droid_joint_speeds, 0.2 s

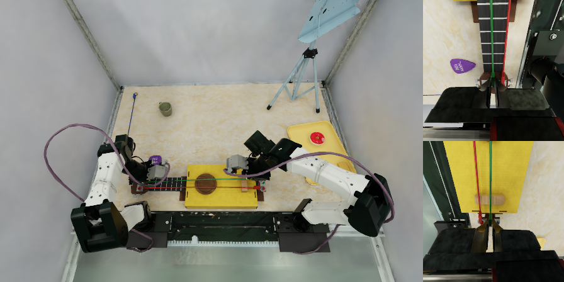R joints 46 70 54 -57 -13 -42, 149 -129 123, 1 37 -93, 100 -1 1, 6. L joints 10 63 45 -76 21 101, 150 305 97, 0 -36 -93, -100 0 0, 7. Camera -162 0 960, 50 4 -87, 1 -100 -4

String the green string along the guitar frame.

[-0.04, -0.05, -0.01, -0.02, -0.03, -0.03, 1.00, 0.00, -0.02, -0.02, 0.01, -0.01, -0.03, 1.00]
